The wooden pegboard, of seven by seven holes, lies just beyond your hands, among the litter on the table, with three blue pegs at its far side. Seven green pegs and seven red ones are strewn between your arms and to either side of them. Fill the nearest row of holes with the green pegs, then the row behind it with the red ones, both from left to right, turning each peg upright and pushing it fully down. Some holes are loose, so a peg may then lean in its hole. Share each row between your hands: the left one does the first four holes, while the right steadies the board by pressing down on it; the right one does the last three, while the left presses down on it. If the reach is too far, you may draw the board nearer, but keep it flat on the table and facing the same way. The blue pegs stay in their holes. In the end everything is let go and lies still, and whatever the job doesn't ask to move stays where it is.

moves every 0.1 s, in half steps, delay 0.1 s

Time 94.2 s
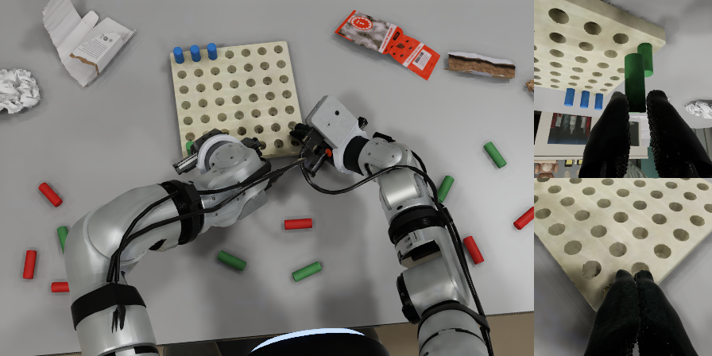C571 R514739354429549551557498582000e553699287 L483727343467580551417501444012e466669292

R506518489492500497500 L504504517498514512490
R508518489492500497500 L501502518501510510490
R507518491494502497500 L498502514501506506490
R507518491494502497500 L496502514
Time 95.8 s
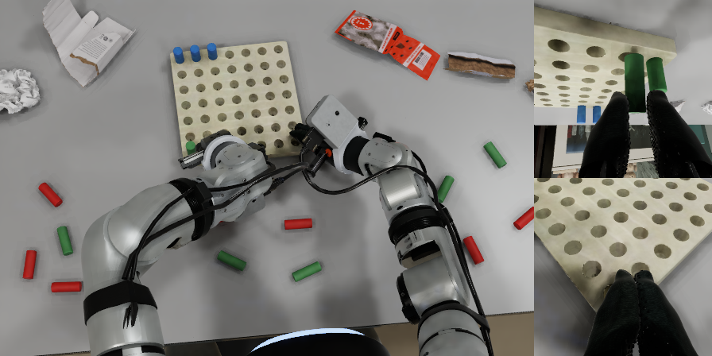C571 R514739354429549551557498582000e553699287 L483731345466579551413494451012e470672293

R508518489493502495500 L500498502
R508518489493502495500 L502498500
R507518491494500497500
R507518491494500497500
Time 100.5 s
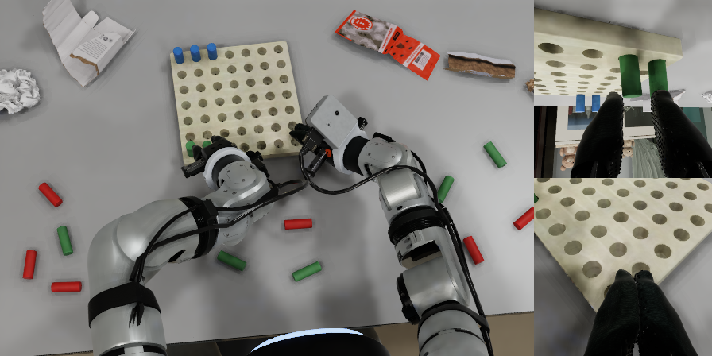C571 R514739353429549551558498582000e553699287 L483732345464569562413498451018e469676292

R507518491492502497500 L525466479499498465500
R507518491493502495500 L541474468499496455500
R507518491493502495500 L546480460497494449513
R507518491494500497500 L549484459495492449513
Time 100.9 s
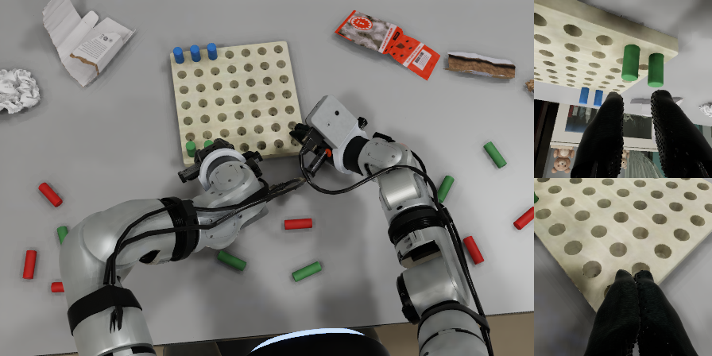C571 R514739353429550551558499582000e553699287 L485729341475576560415512449020e463672291

R507518491494500497500 L551486459493492448508
R507518491494500497500 L550488461493490448500
R507518491492502497500 L548488463493488448500
R507518491492502497500 L548488463493486450500
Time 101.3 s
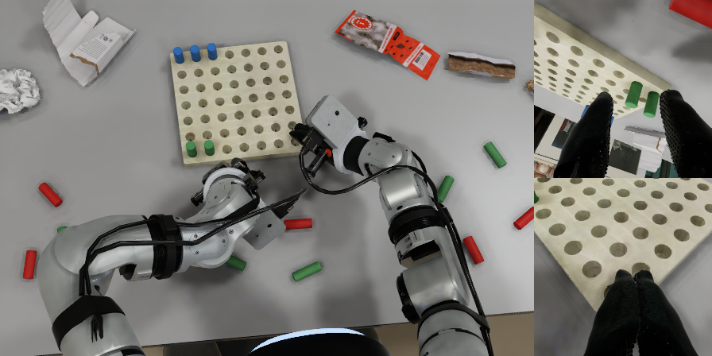C571 R514739353429549551557498582000e553699287 L492729332494584553424531443030e458675288

R507518491493502495500 L546488464491484450500
R507518491493502495500 L544488464491484452500
R507518491494502497500 L541488466489482452500
R507518491494500497500 L543488466489482454500
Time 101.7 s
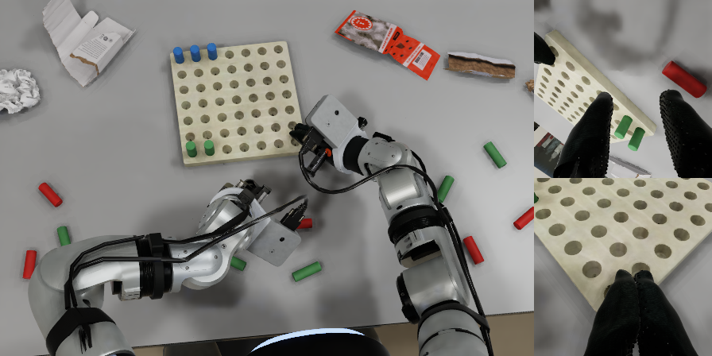C571 R514739353429550550558499582000e553699287 L499731324513588546440544433030e454680284

R507518491494500497500 L541490466489480454500
R507518491494502497500 L539490467488478456500
R507518491492502497500 L540492465486478457500
R507518491492502497500 L539490467484478457500
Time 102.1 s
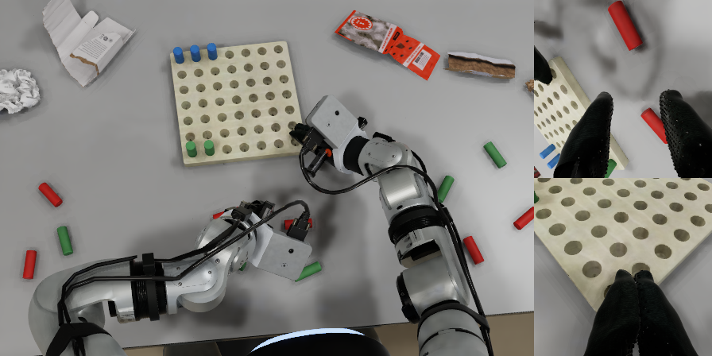C571 R514739353429549550557498582000e553699287 L505732316529587540461549422030e453687279

R508520489493502495500 L539492467484478457500
R507518491493502495500 L537492469484478459500
R507518491494502497500 L533492470484476461500
R508518489494500497500 L528494474482476461500
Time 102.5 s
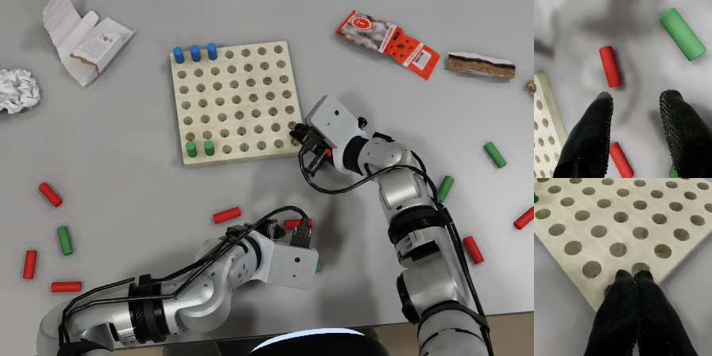C571 R514739353430550551558499582000e553699287 L510734309544583534484545412030e453695273

R507518491494500497500 L525494479481474463500
R507518491494500497500 L523492483481476463500
R507518491494502497500 L515488492490484474500
R507518491493502495500 L511488494490484474500
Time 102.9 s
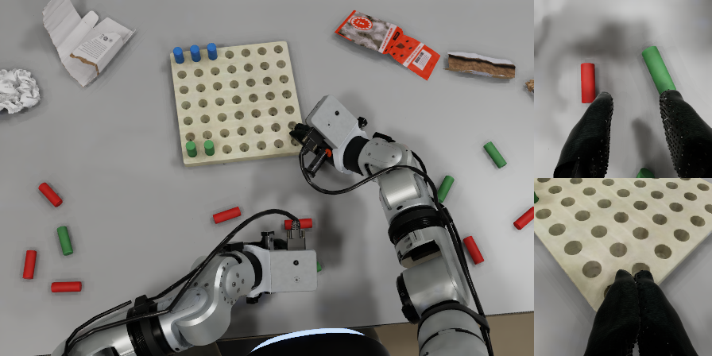C571 R514739353429549551557498582000e553699287 L514736305555578531506533406030e454701266

R507518491493502495500 L513488494488482474500
R508518489492500497500 L511490492487486478500
R507518491494500497500 L511490496487484476500
R507518491494502497500 L507494493482480473500
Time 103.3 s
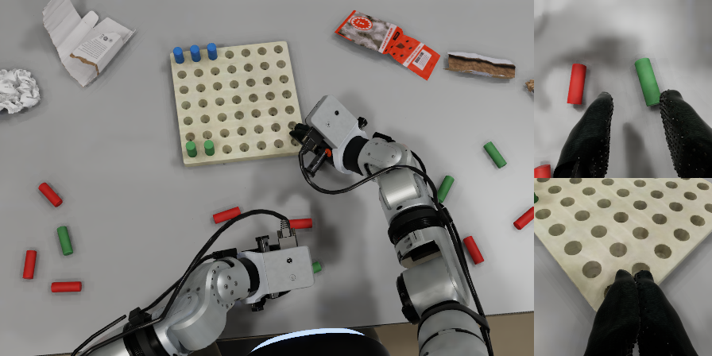C571 R514739353429550551558498582000e553699287 L515736303561573530519524405030e455704260

R507518491492502497500 L507496491477474466500
R507518491493502495500 L505492495479472467500
R508518489492502497500 L503492496482476473500
R507518491494502497500 L500492498487482478500
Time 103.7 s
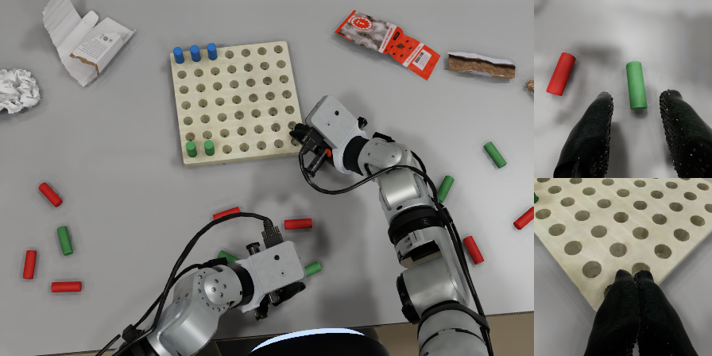C571 R514739353429550551558499582000e553699287 L515737301568566531536506407030e457707254

R507518491494500497500 L502492500494492487500
R507518491494500497500 L502492500499496492500
R507518491492500497500 L506490499
R507518491493502495500 L506490499
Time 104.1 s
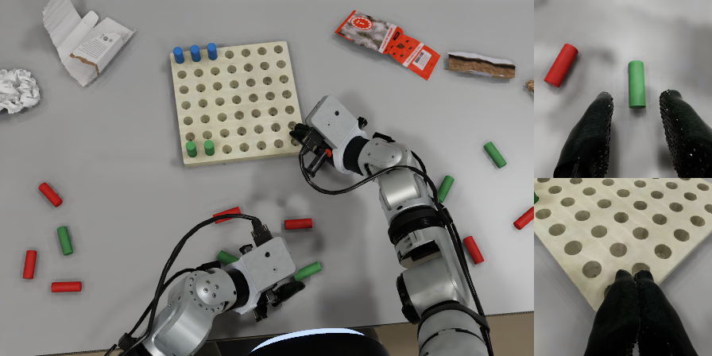C571 R514739353429549551557498582000e553699287 L515737301570563532542499409030e458708251

R508518489493502495500 L507492497
R507518491494502497500 L507492497
R507518491494500497500 L505492497
R507518491494500497500 L504494499
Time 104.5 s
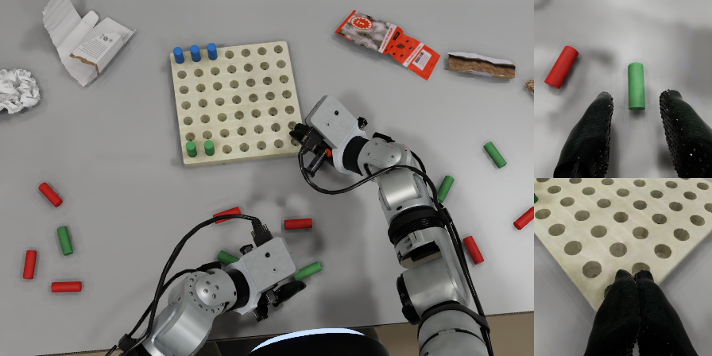C571 R514739353430550551558498582000e553699287 L515736301571562533542499409030e458708251

R507518491492502497500
R507518491492502497500
R507518491492502497500
R507518491492502497500 L502508500
R507518491492502497500 L506518501500502500500
R508518489493502495500 L508528501
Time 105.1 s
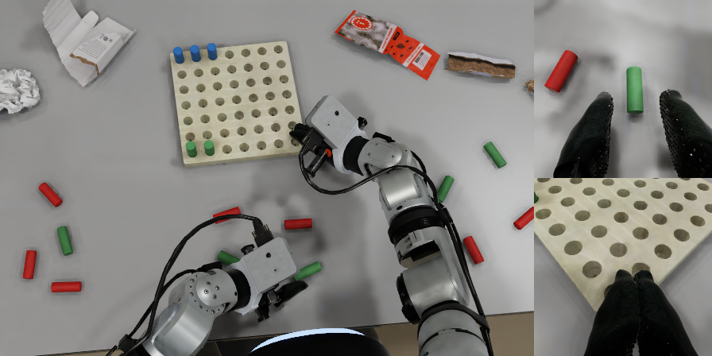C571 R514739353429549551557498582000e553699287 L516736301572562533542499409030e458708251

R507518491493502495500 L508532501
R507518491494500497500 L504528503
R507518491494500497500 L502526502
R507518491494500497500 L500520500
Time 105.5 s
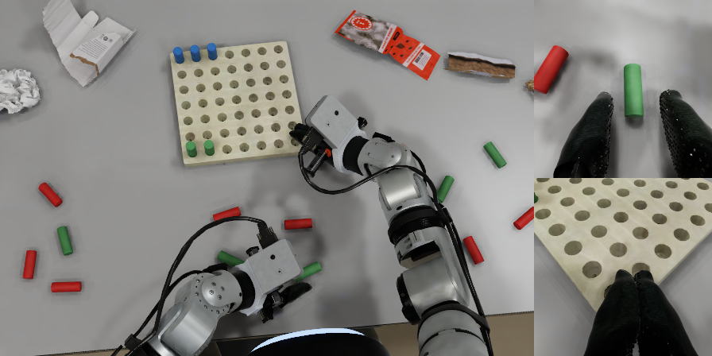C571 R514739353429550551558498582000e553699287 L517740301572561532541499409030e459708251

R507518491492502497500 L500516500
R507518491492502497500 L498512500500502502470
R507518491492502497500 L498510500500502502470
R507518491492502497500 L498506500500502502483
